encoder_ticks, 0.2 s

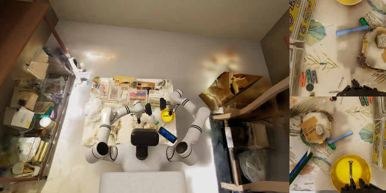R joints 61 76 -133 -69 -97 -84 128, 378 -230 102, 0 0 -100, 100 0 0, 17. L joints -73 -110 128 62 118 87 -162, 325 30 44, 0 0 -100, -99 -14 0, 2. Camera -122 6 1365, 46 -2 -89, 0 -100 2
2745,2908,539,1258,943,1097,3505,17,1212,796,3502,2751,3387,3037,200,2

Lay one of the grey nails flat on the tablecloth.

2745,2908,539,1258,943,1097,3505,18,1214,797,3502,2757,3387,3039,197,0
